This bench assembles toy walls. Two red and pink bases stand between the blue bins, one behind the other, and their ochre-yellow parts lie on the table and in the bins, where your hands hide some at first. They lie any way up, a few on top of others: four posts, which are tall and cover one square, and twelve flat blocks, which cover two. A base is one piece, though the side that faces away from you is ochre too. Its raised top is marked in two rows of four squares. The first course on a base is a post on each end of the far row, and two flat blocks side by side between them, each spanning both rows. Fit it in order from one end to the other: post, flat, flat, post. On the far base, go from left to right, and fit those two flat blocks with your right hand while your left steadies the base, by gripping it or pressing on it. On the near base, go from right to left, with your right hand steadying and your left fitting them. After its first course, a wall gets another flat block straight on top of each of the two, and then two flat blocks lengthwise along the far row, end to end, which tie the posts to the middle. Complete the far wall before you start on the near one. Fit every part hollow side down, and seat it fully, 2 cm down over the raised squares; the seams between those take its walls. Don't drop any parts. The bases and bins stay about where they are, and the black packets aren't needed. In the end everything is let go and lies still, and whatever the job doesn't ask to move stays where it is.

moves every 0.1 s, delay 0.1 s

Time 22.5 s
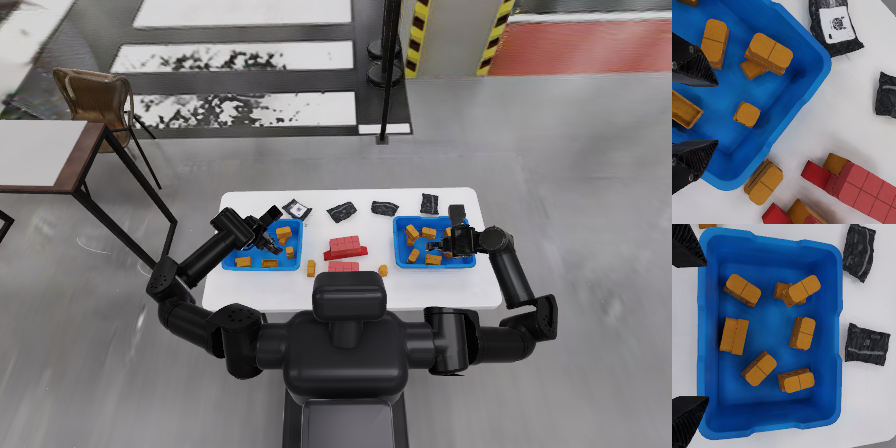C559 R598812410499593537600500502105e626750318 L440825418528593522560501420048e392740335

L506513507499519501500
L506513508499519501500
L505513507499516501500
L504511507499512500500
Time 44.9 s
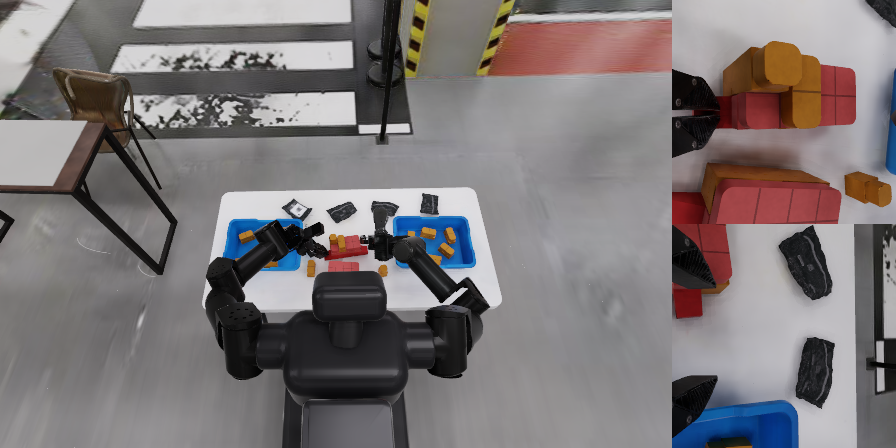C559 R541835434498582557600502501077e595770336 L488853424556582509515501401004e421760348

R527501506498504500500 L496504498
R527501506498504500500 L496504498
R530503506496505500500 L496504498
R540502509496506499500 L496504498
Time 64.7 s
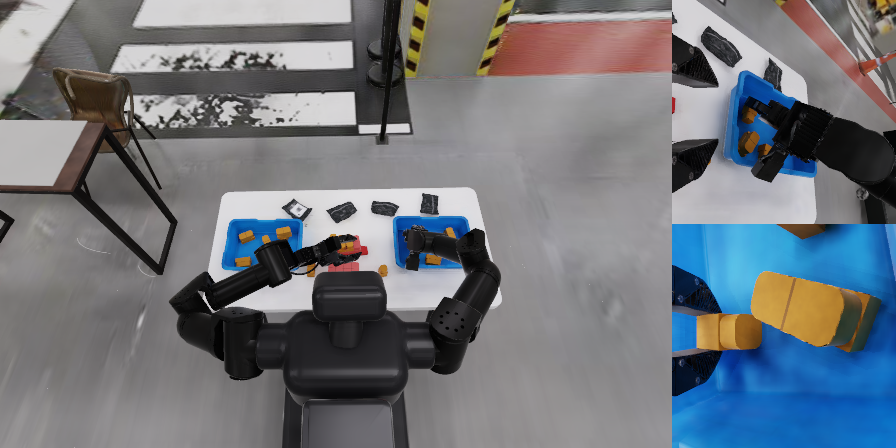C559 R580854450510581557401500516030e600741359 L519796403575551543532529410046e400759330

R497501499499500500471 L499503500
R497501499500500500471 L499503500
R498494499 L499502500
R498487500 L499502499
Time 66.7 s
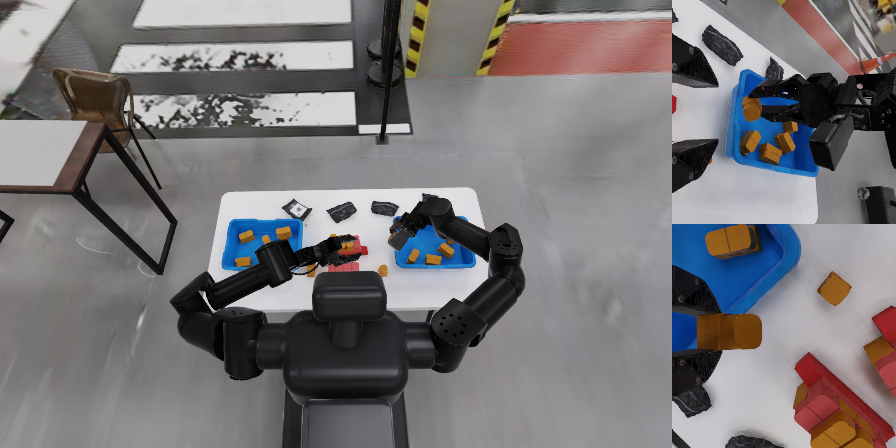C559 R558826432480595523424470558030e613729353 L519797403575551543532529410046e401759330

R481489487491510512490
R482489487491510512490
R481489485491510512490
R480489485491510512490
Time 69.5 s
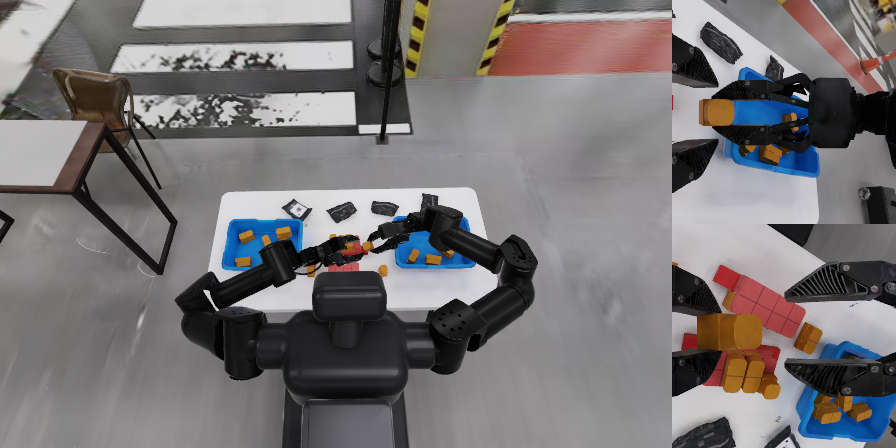C559 R532813412442581505468471590030e619731346 L522800405575551543532529410046e404761331

L510506506
L508505504
L507504504
L505502502
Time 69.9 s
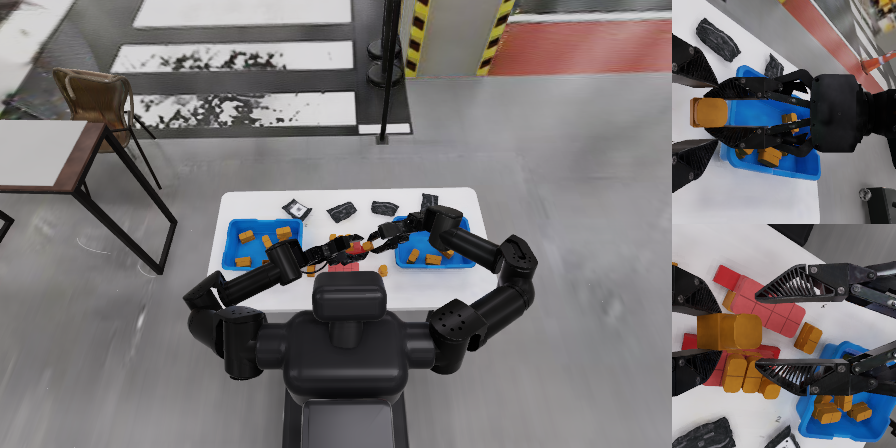C559 R532813412442581505468471590030e619731346 L526802407575551543532528410046e407763333

L505501503
L506502503
L507503503
L505502502
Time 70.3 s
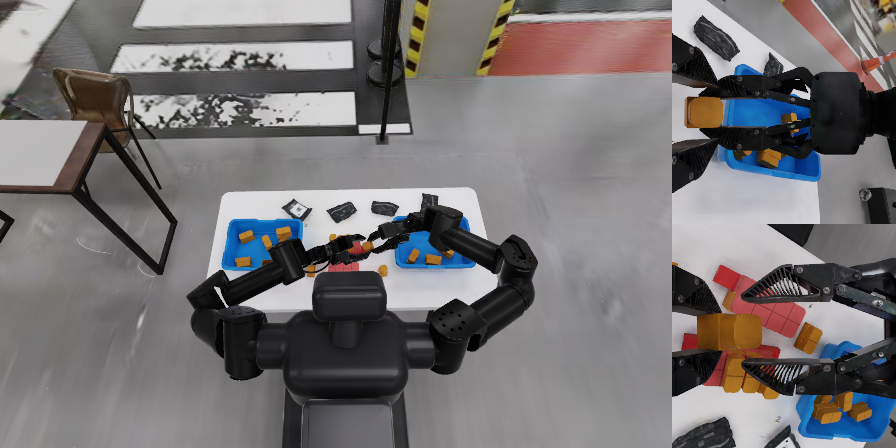C559 R532813412442581505468471590030e619731346 L528804408575551543532528410046e409764334

L503500502501500501460
L501499501501500501460
L501499500500500500463
L501499500500500499473
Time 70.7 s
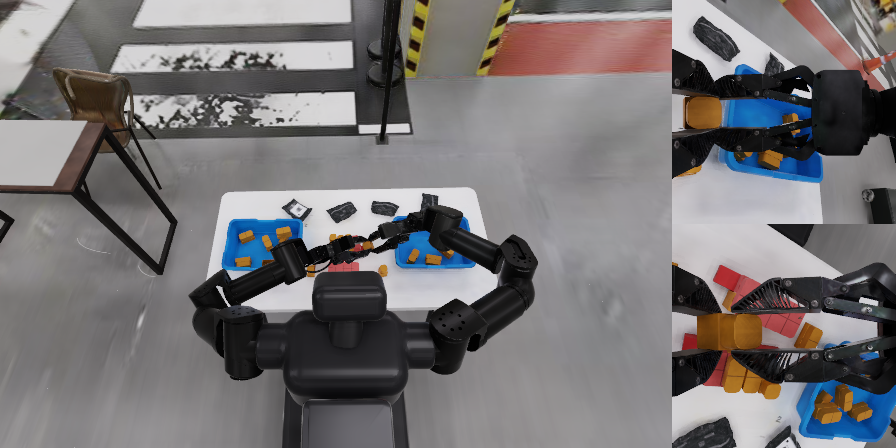C559 R532813413442581505468471590030e619731346 L528804409574552543532529410028e410764335

L501499500500500499473
L501499500500500500473
hold
hold
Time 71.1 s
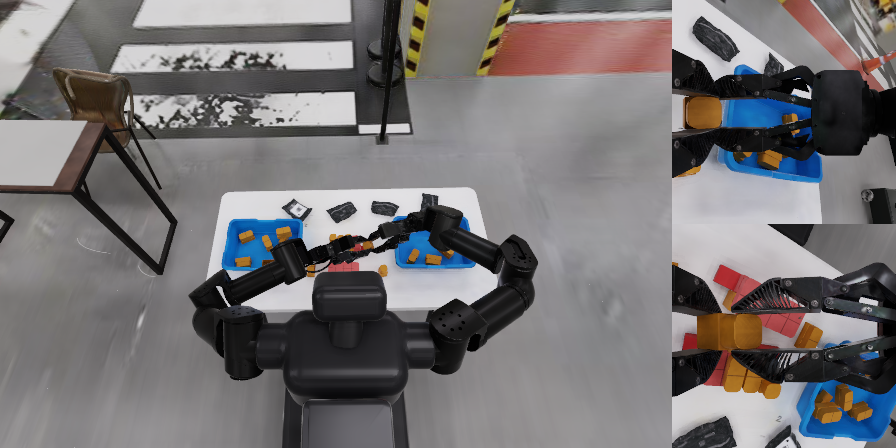C559 R532813413442581505468471590030e619731346 L529804409574552543532529410028e410764335

hold
hold
R500501500499500500515
R500501500499500500515
R500500500500500500514
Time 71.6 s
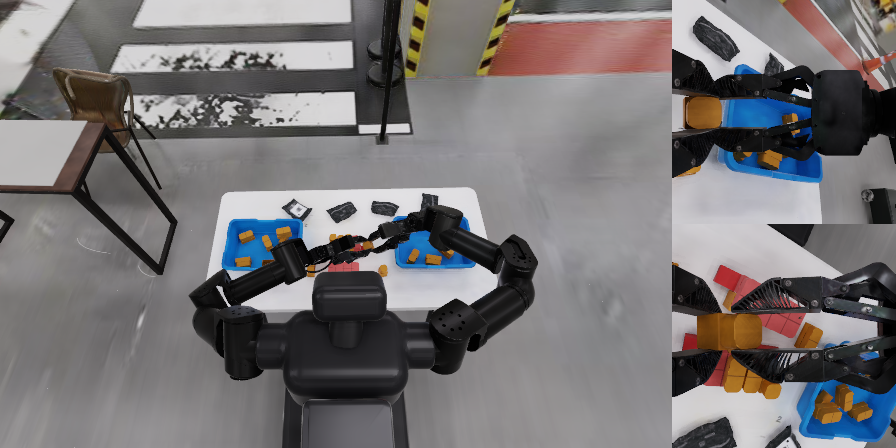C559 R532813413442581505468471591038e619731346 L529804409574552543532529410028e410764335

R500500499500500500506
hold
hold
hold
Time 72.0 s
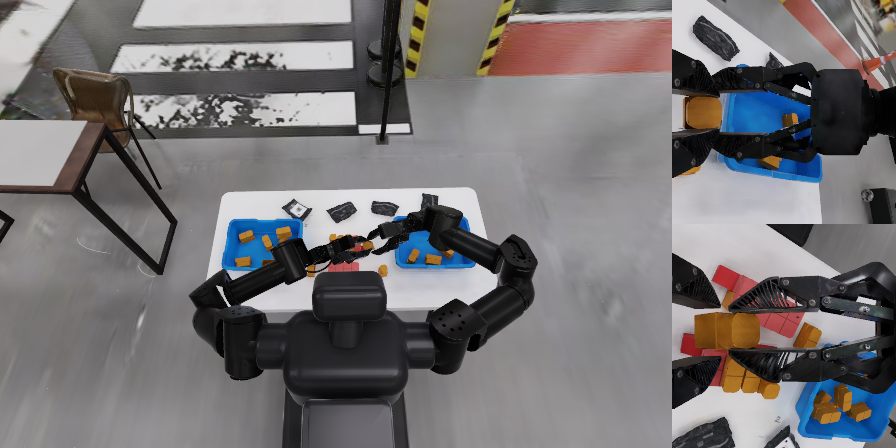C559 R531813412442581505468471590044e620731346 L529804409574552543532529410028e411764335

hold
R505495500
R509489500
R518482501500501500500
R525478501500502500500
R521483501
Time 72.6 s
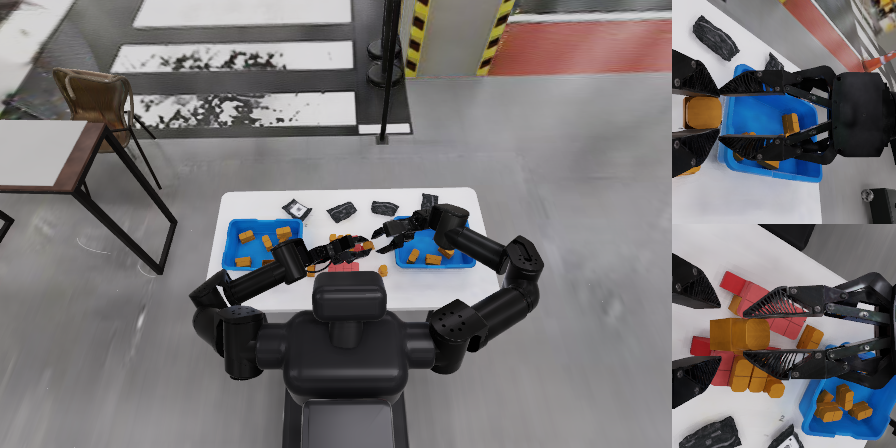C559 R539808412442581505470473591044e623729343 L529804409574552543532529410028e411764335

R522494502499505499500 L499502504499500501490
R529503503497509498500 L498505508498501501490
R537506505496511498500 L497507511497501502490
R535510504496512498500 L494512519494501505490
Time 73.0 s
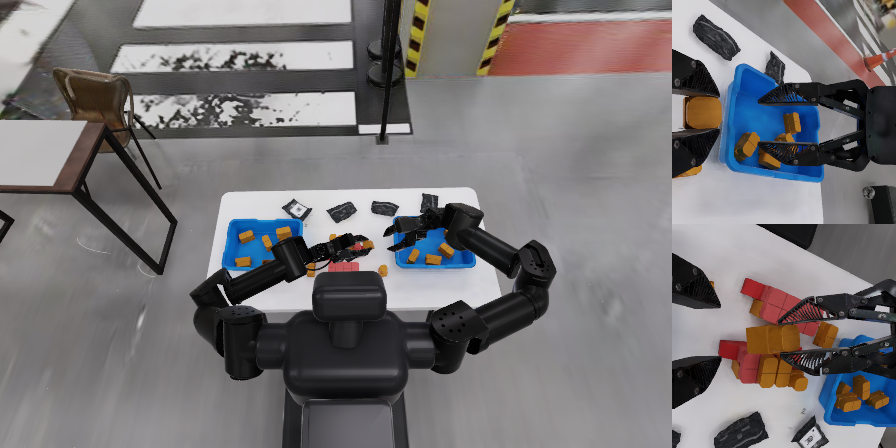C559 R550807414444583509479476595044e626726338 L528806411574554541530528409028e412763338

R535514504496513497500 L494515525492502507490
R528513503496511497500 L493513526493501506476
R529514503496513497500 L492515525491502508476
R531515504495515497500 L492518526488503510476
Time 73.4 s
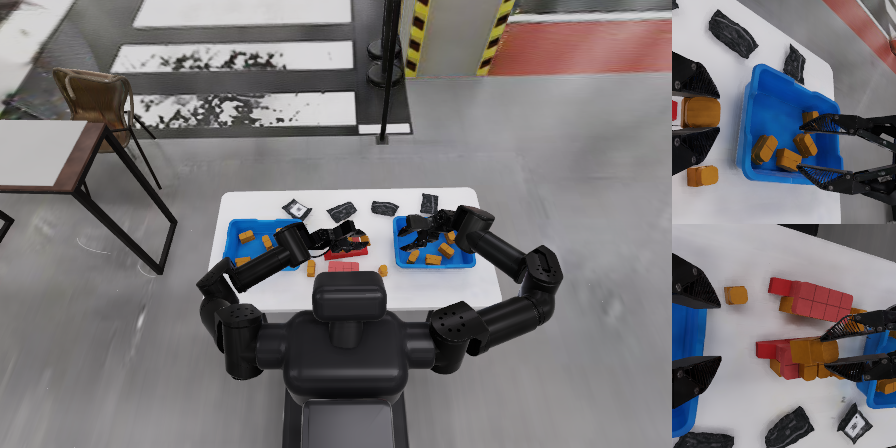C559 R562811416450585514496481598044e629726335 L526812419569565530524519405025e418760346

R525513501496511498500e502505493 L493511524492501507490
R523512502496511498500e502506495 L492513525492501507490
R529513504495514497500 L491520526489503509490
R523510504497511498500 L493514525492502508490
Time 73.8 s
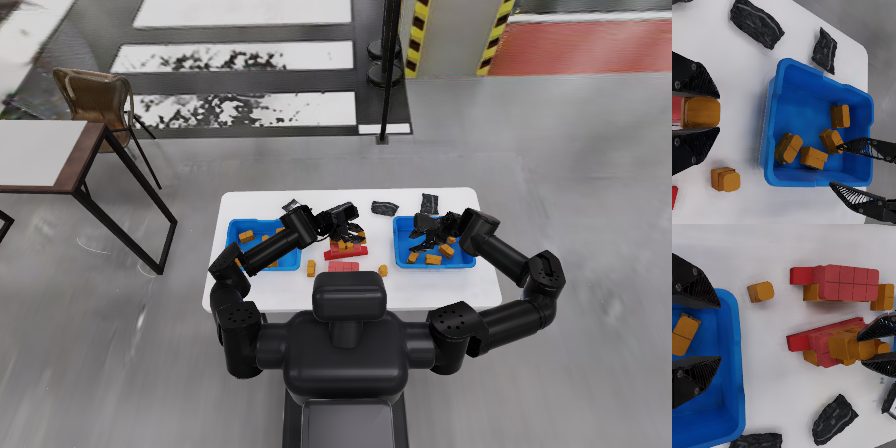C559 R572816417455588516510487599044e629727333 L524817427564575519519508402025e426755355

R523510504497511498500 L491514523494500506490
R529513504495515497500 L492519521494501506490
R523510503497511497500 L493514516496500504490
R521510503497510498500 L495511509
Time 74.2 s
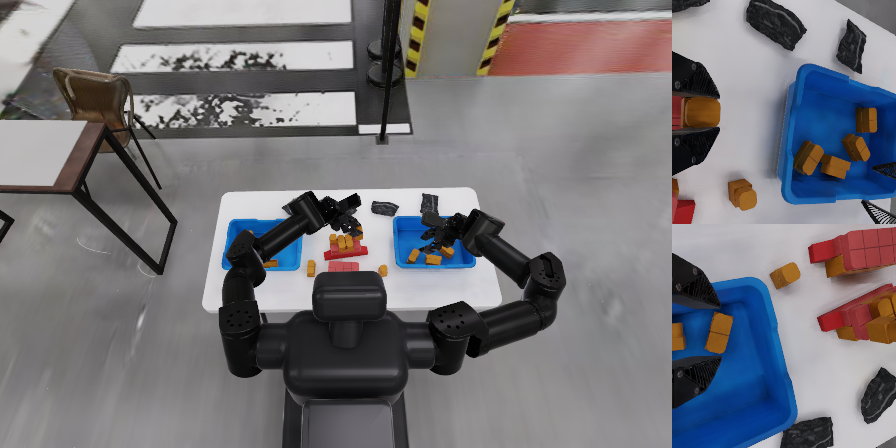C559 R582821418462590519528491596044e630727332 L522822435558581511517501401025e437750362

R527512504495514497500 L497512503
R523510504496511497500 L499510500
R520509504497510498500 L499506499
R527513505496513498500 L499503499
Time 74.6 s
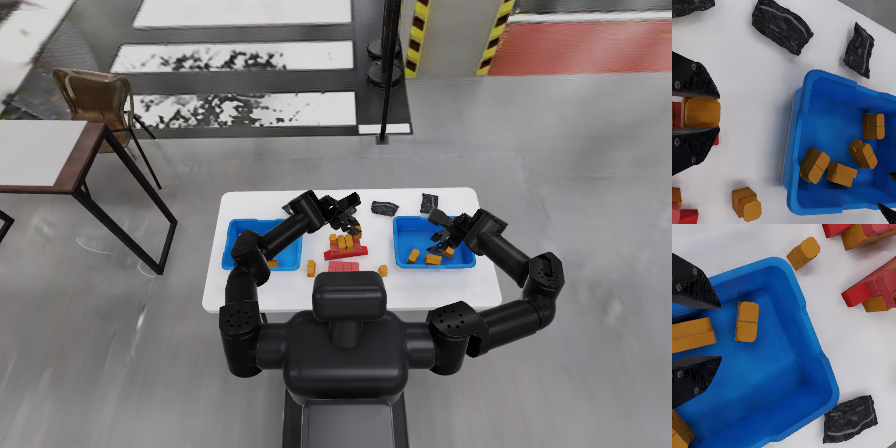C559 R592825419468593520542495591044e629728333 L521825438557581511517501401025e440749362

R525512503497511498500 L500502498
R524511504497510498500 L500502498
R528513505496512498500 L499502499
R529514505496512497500 L500502499
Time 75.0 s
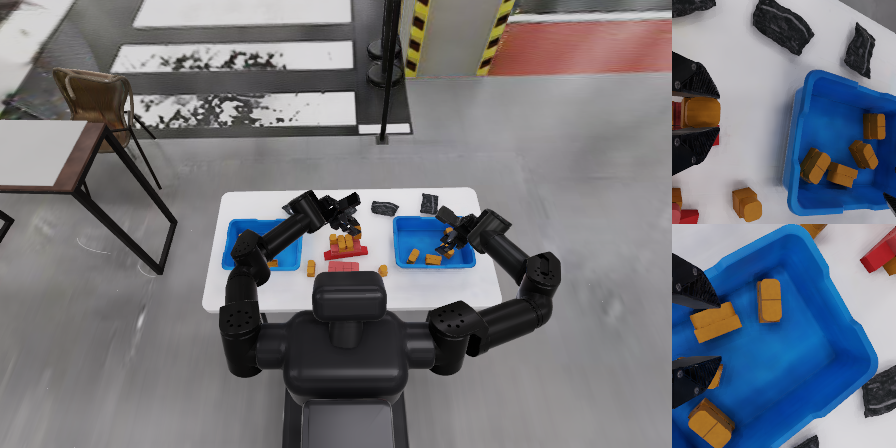C559 R604830421475595520558498581044e627730335 L521825437557581511517501401025e440749362

R526513504497509498500
R521512504498507499500e494511504
R519511503498506499500e495510503
R514509502498505499500
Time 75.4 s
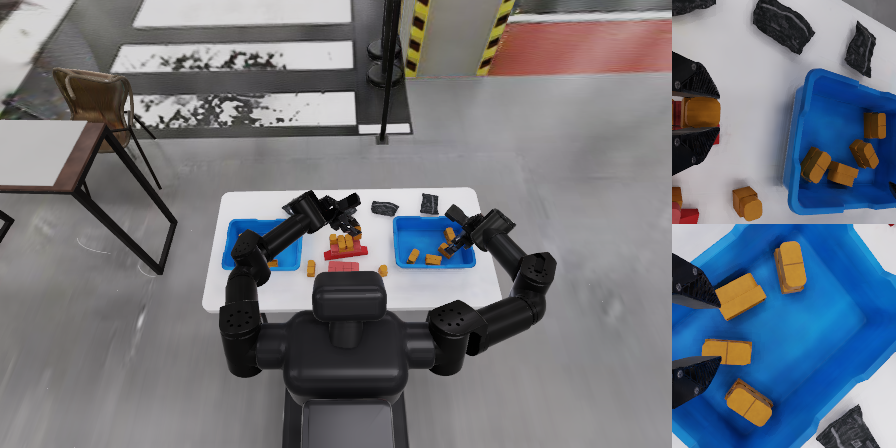C559 R613835423479596519566499575044e625732337 L521825437557582510517501401025e440749362

R512507502499504499500 Le500495503
R509505502499503499500 Le500495503
R505506501 L497499503
R503506502500501500500 L498499502
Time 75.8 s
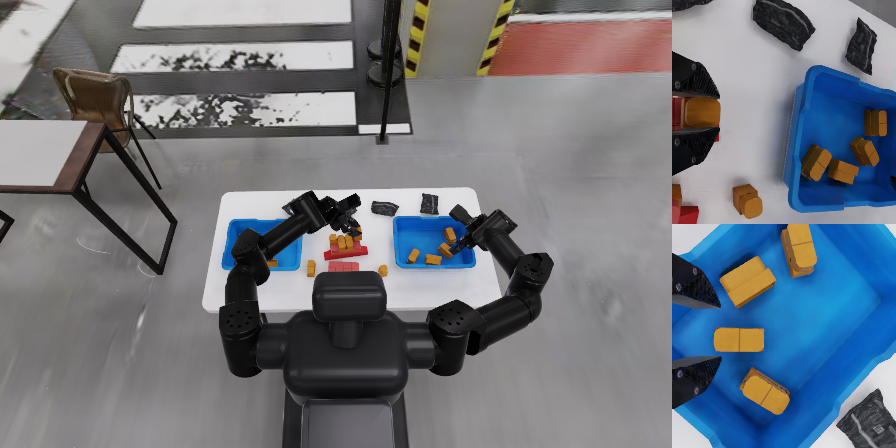C559 R618837423482597518570500571044e624734339 L521826437557582510517500401025e440749363

R503507502
R503507501500501500500
R502507501
R501505501499501500500
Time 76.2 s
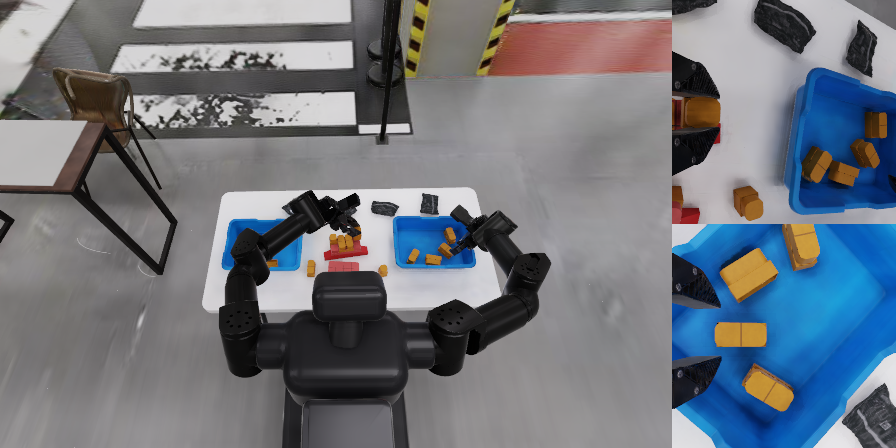C559 R619840424482597519571500570044e623735340 L521826437557582510517500401025e439749363

R500503501
hold
hold
hold
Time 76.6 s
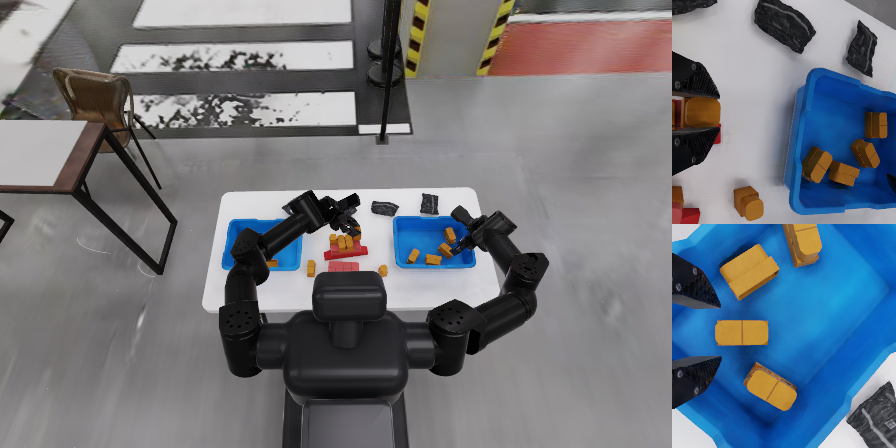C559 R620841424482597518572500570044e622736341 L521826437557582510517500401025e439748363

hold
L500501500501500503490
L500502500502499505490
L502501499502499505490
L502501498502500505490
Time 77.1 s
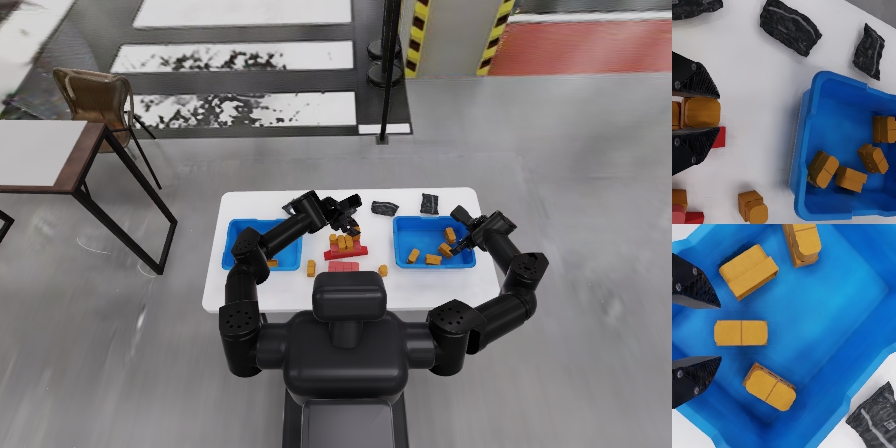C559 R619841424482597518572500570044e622736341 L520827437553584512519503402025e440748363

L501502499503500505490
L502502499503499505490
L502503498501500503490
L502503498
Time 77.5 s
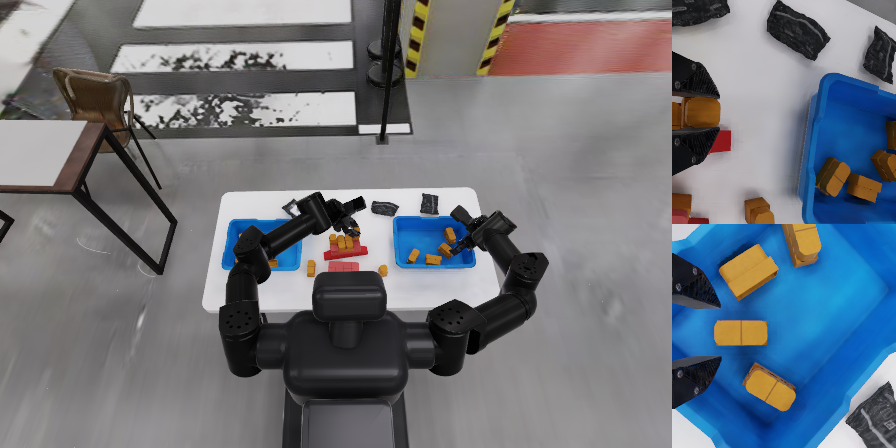C559 R619841424482597518572500570044e622736341 L520827437547587516519507402025e441748364

L500504499
L500504499
L501505499
L501506499
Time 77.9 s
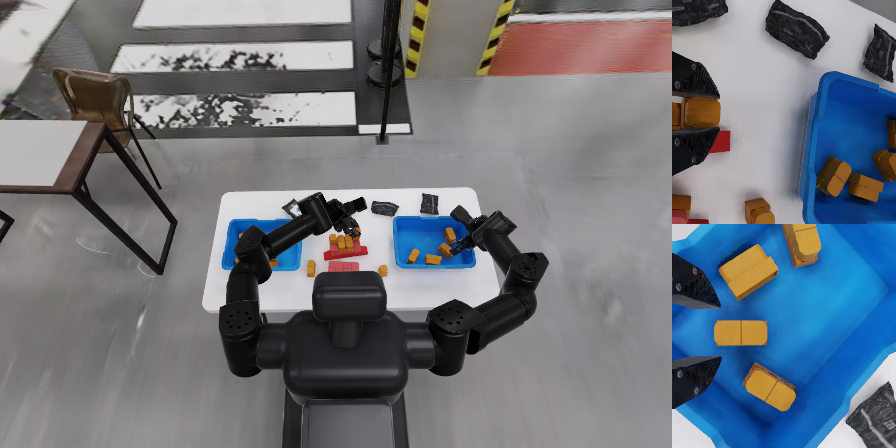C559 R619841424482597518572500570044e622736341 L520828437547587516519508402025e442748364

L500506498500500499490
L500506498
L498506499500499496490
L498504499501500493490
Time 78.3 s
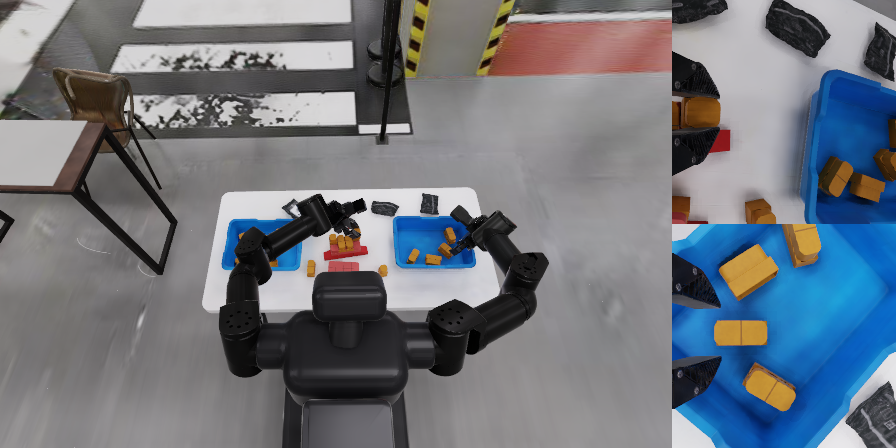C559 R619841424482597518572500570044e622736341 L521830437549586516519508402025e441749363

L494506498501500493490
L495506498501499493490
L499506498500499495490
L500507498e500500500
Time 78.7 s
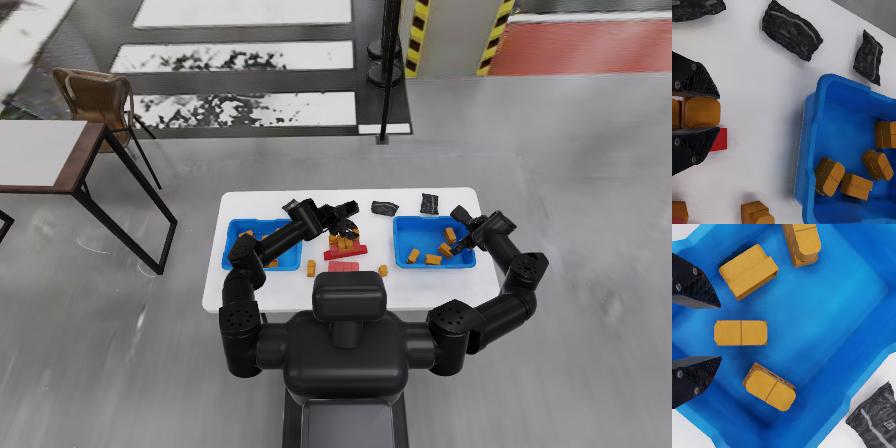C559 R619841424482597518572500570044e622736341 L519832437557580518520508402025e436752360

L501507499e502498501
L498508500
L498506500
L499504499
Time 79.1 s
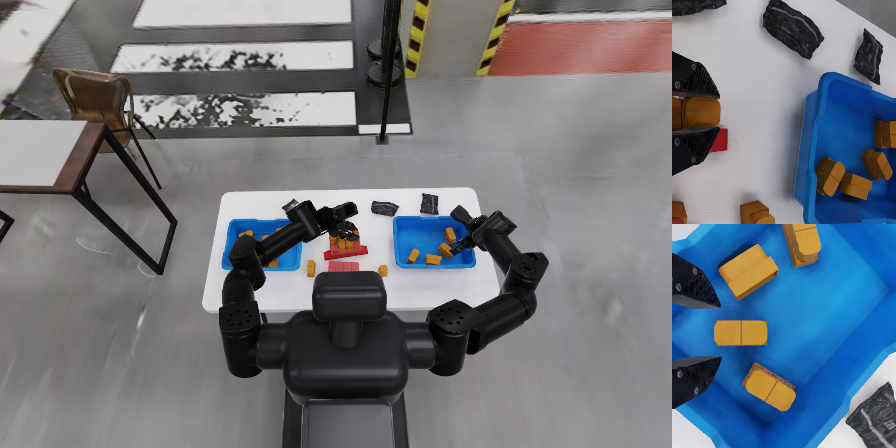C559 R619841424482597518572500570044e622736341 L519833437557580518520507402025e436752360

L499504499
L499504499
L499504498
L499503498
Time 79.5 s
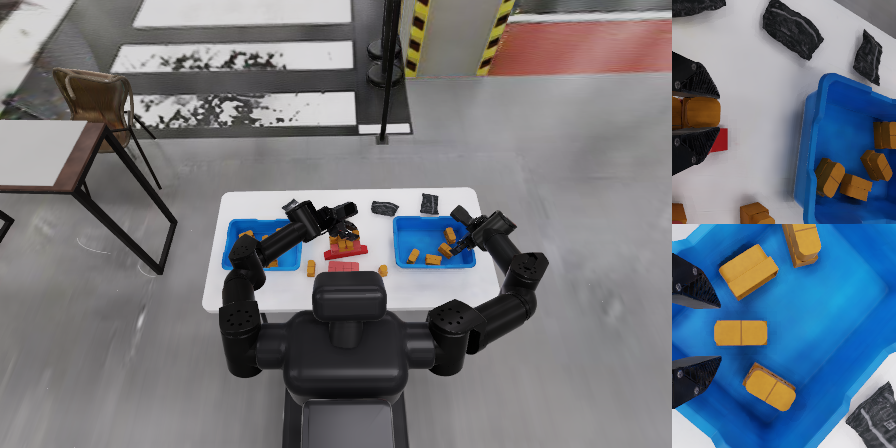C559 R619841424482597518572500570044e621736341 L519834437557580518520508402025e437752360

L499503498
L499502498
L499502498
R499508501 L499501499500500500514
R498516503 L499500500500500500514
R496524503 L499500500500500500512
R497528503 L501497501501500499505
R498524501 L502497502
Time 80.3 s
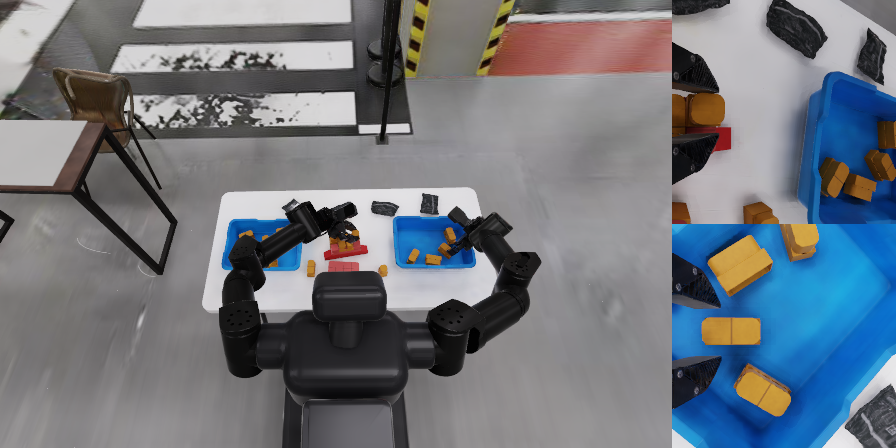C559 R618848427482596519571500570044e617740344 L518835437557580518521508402037e436753360

R499517500 L502497502
R501509499500500500460 L503488502
R500504498500500500460 L501483502
R501502498500500500465 L488479504500496500500
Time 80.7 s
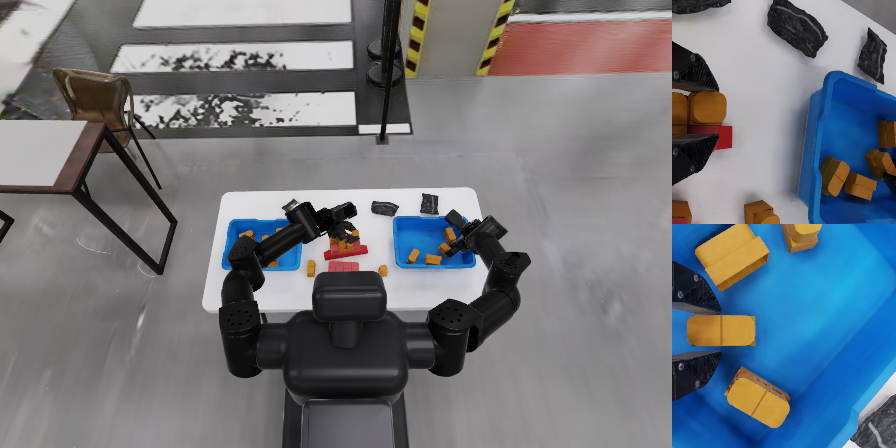C559 R617852427482597519571500570025e614743346 L518833437557580518521508402037e434752359

R501501498500500500476 L474481504499493500500
R501501498500500500476 L477486504500494500500
R501501498500500500476 L478491503500490499540
R501501498 L473494502498485499540
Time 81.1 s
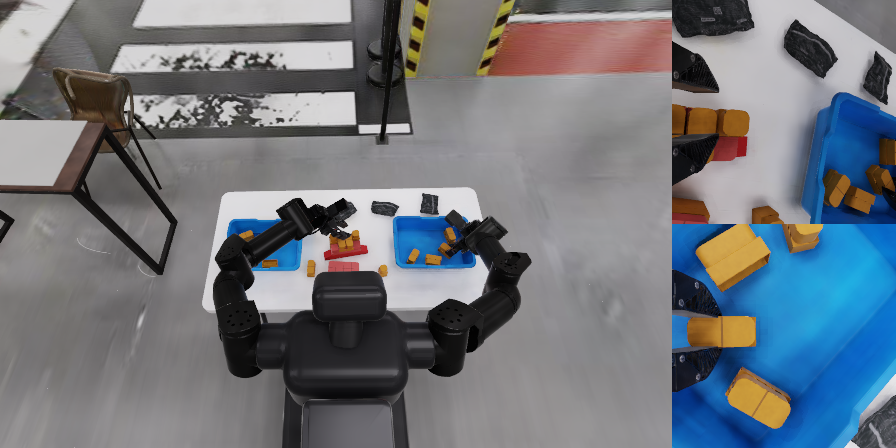C559 R617852427482596519571500570025e614743346 L509828438554581524532507405045e427751358

R501501499 L478497502498489500532
R501494499 L484496502499489500514
R500486499 L478497502499485500505
R499473501500501500490 L473499502498483500500
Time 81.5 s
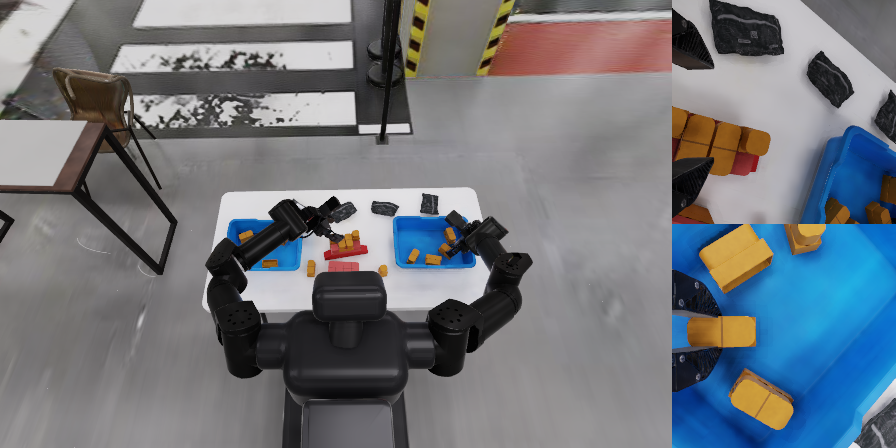C559 R618851426482597518571500570025e616741345 L498828439547582532550504414077e422752355

R496463504 L478498501498484499500
R495467505 L486497501498488499500
R485471506501502500490 L485497502499489500500
R476472504501504500490 L485497502499489500500
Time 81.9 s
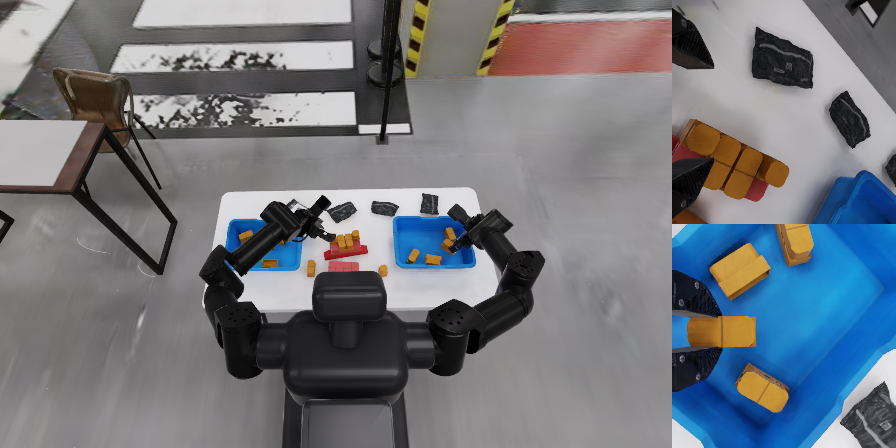C559 R617840425483597518573500569025e620736342 L490828439541583537565502424077e419755351

R470469505501503501490 L485498501498488499500
R468477505501503501490 L483498502498487499500
R464485505501504501490 L485498502499488499500
R460489504501504501490 L486498502499488500500
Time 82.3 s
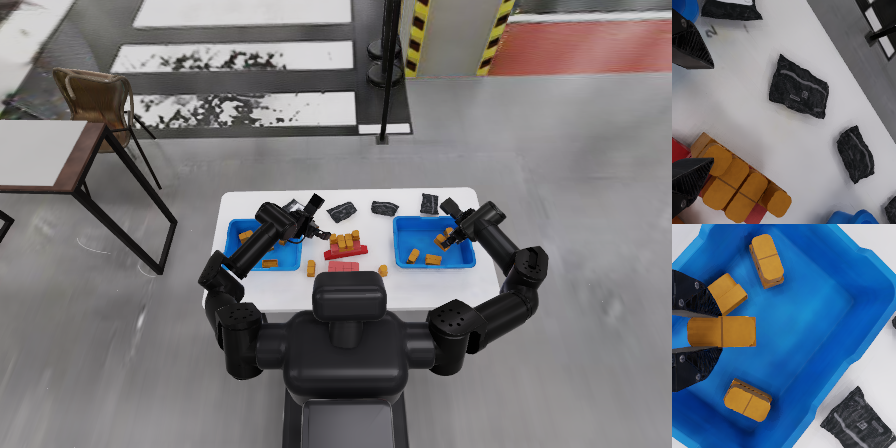C559 R605831426485597519578500563025e622734342 L482828440533584542578501438077e419758349

R472492504e495508502 L492498501499492500500
R473494503501503501490e494510503 L492497501499492499500
R468495502500506500490 L487498502499490500500
R457493503500505501490 L484499502499488500500
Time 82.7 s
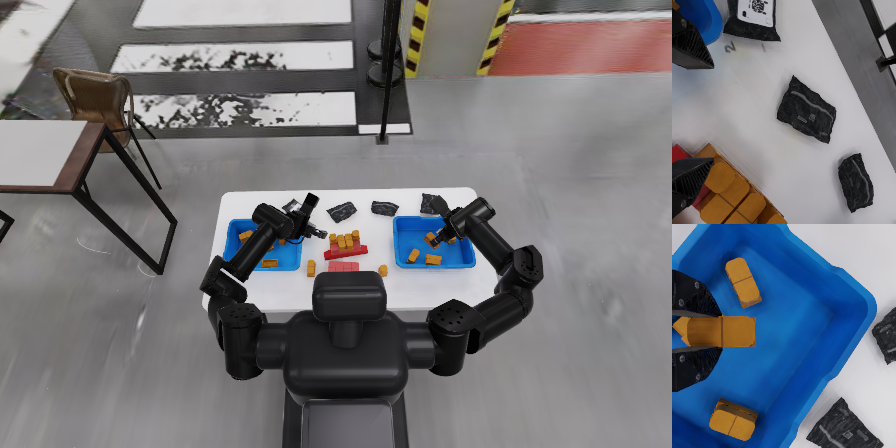C559 R594830426487597520582499557025e619736344 L477827440526586545586501449077e420761347

R471494504 L491499502499492499500
R475495503501503501490 L490499501499492499500
R470495502501505500490 L486499502499489500500
R457494502501505501490 L483500501498487500500
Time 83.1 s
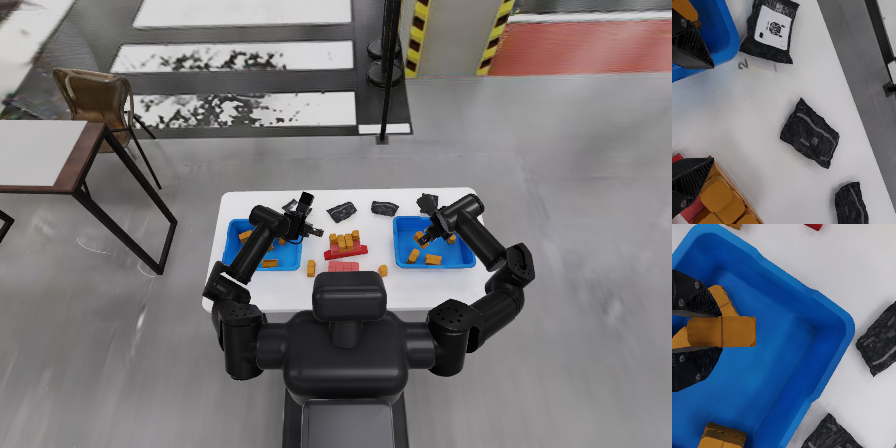C559 R584828427488597521585499553025e615739346 L473827440521586547591500459077e422764345

R473495502501504501490 L490500501498492499500
R474495502500504502490 L489499501499492499500e498500499
R470495503500506501490e485507510 L485499501499489500500e498501498
R457494503500506502490e481508512 L479500503498487501500
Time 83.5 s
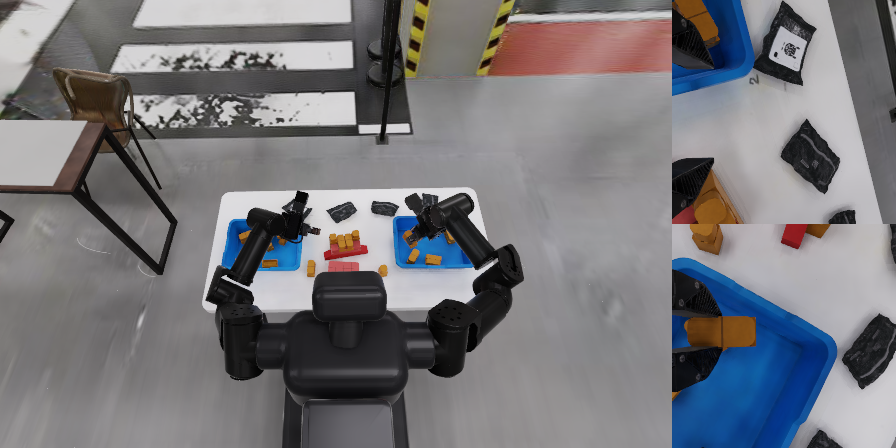C559 R572827426489597522588500547025e610745349 L468827440514587547596499472077e424766344

R478495504501504500490 L489500502499492499500
R476495503501504501490 L489500501499492499500
R471495503500506500490 L483500501499489500500
R458496501500506501490e481505511 L481500502498488500500e499501499
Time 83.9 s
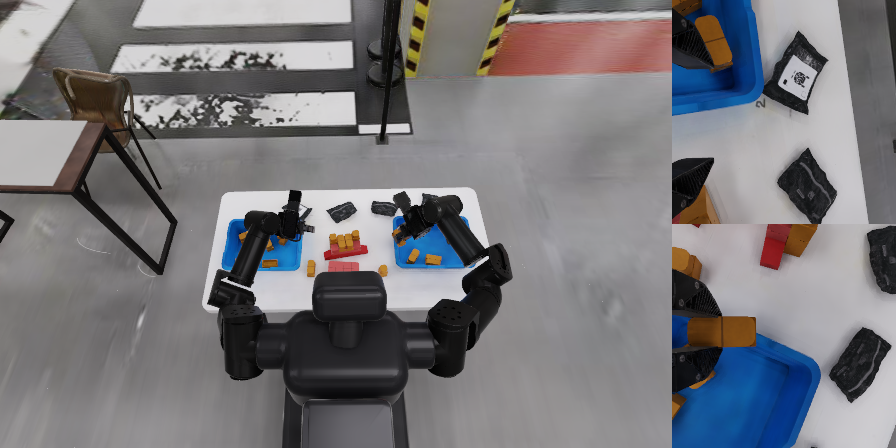C559 R560826427491597524592499540025e604748352 L462827441507588547599500486077e425767343

R475497502500504501490e493497507 L488500501499492499500e495497500
R480497502500504499490 L484500502499492500500
R471495503501506500490 L481500502499489501500
R458494502501505502490 L477501502498487500500
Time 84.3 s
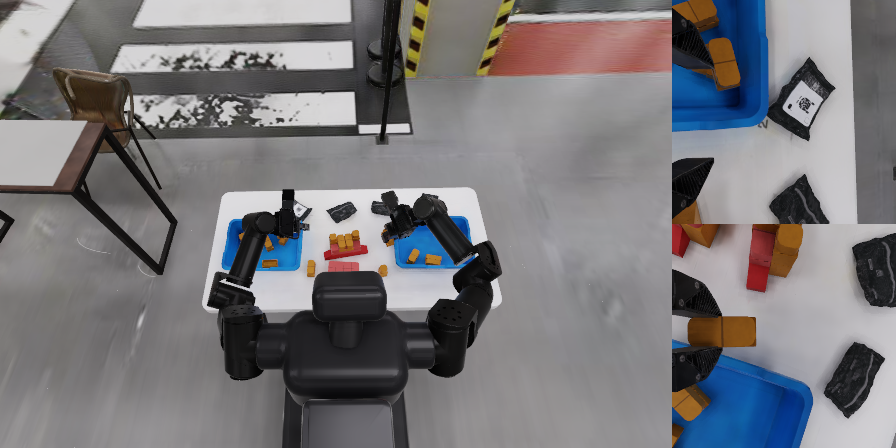C559 R546824427493597524595499532025e597750355 L454827441499589546600500502077e425767343

R475497501500503501490 L487501501498492499500
R475496502500504501490 L484502502499492500500
R470495503500506500490e483501508 L479504503499490500500
R459495501500505501490e478502509 L473506503499488500500e495498500
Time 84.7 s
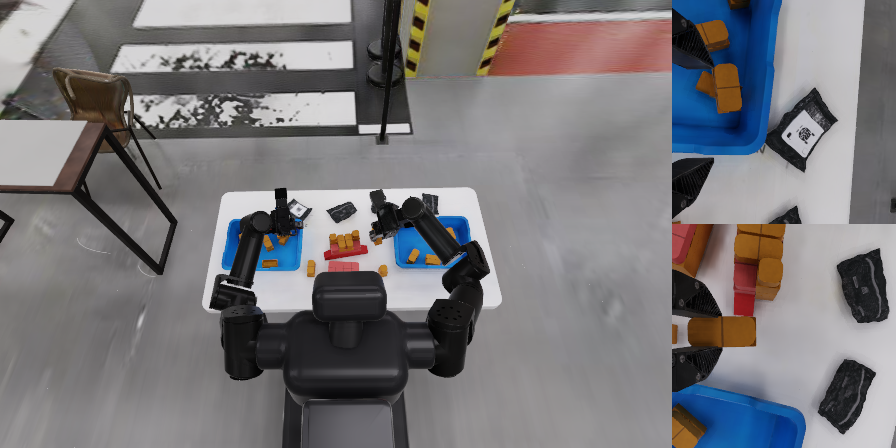C559 R535823427493597524597501525025e590752357 L447828442493590543599500514077e426768342

R476497502 L483505501499492500500e495498500
R475497501500502500490 L491508501499496500500
R471496503500504500490 L498510503
R463496501500503501490 L497511503
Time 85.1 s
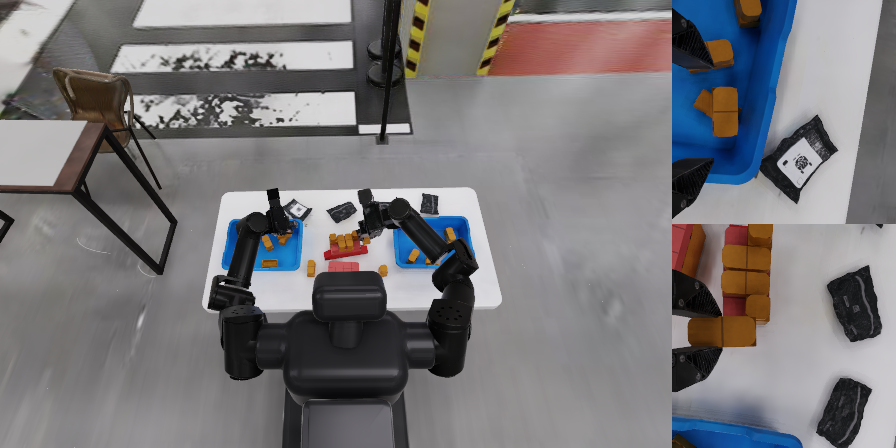C559 R523822427495597525598500521025e583753359 L442832442491591541598500522077e425768342

R475497502501503500490 L498507503
R480500502 L498502502
R483502501500502500490e492494506 L499499502
R485503501e494492506 L499498501
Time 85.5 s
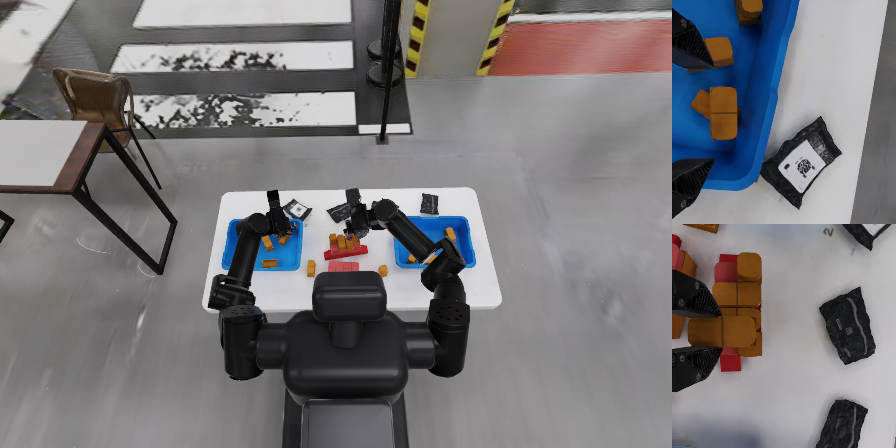C559 R515822427496597525598500518025e577754361 L442834442491591541598500522077e425767342

R489501503 L499499501
R490501502 L499499501
R492501501501501501490 L499499501
R496502502
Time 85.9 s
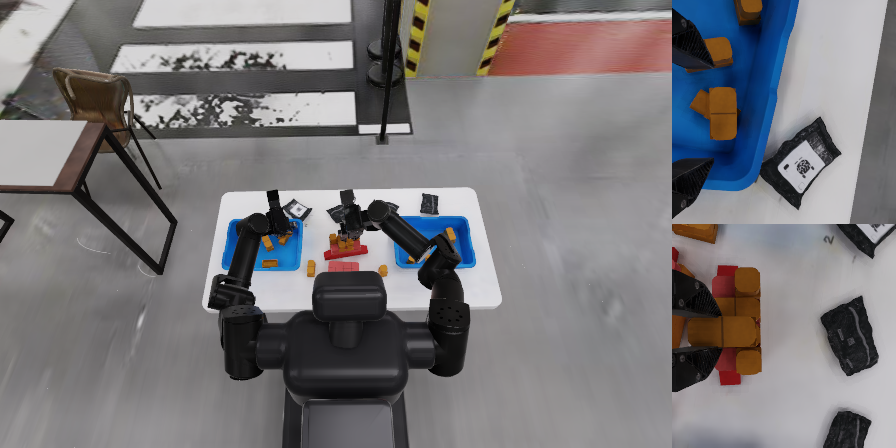C559 R511824427496597525599500517025e574752362 L442834442491591541597500522077e425767342

R498505501e502494504
R499506502e502492505
R502505503
R500502502
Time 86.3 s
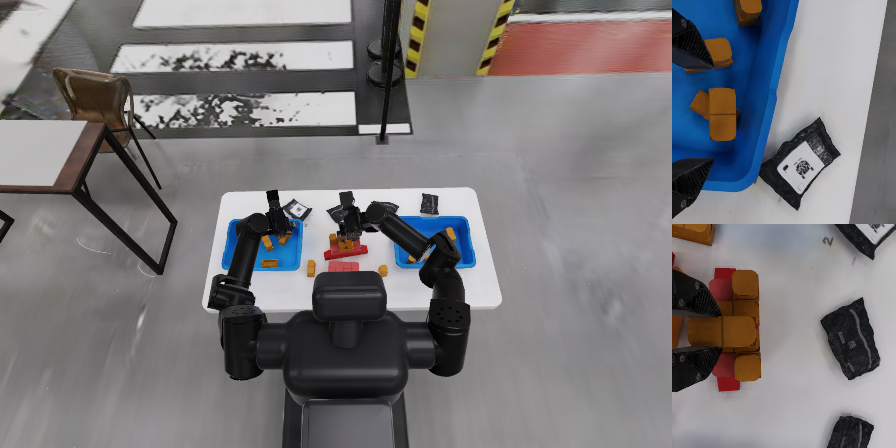C559 R510827427495597525599501516025e575751363 L442834442490591541597500522077e425767342

hold
R500499502
R500499502
hold
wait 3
